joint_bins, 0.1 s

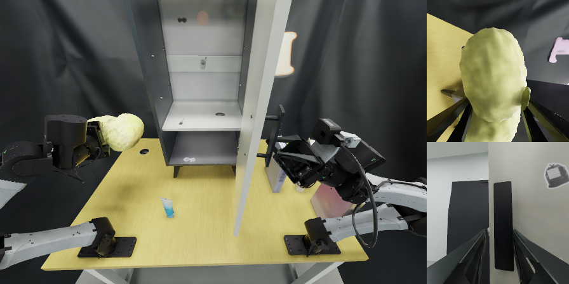R joints 85 40 50 20 -6 4, 5 -140 506, -3 87 49, 100 4 0, 46. L joints -45 44 75 -58 -50 -111, 211 374 396, 95 14 -29, 29 4 96, 75. Camera -250 -5 723, 79 -1 -61, -1 -100 0

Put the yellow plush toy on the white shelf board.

128 124 127 124 130 127 119 125 128 130 124 128 128 92
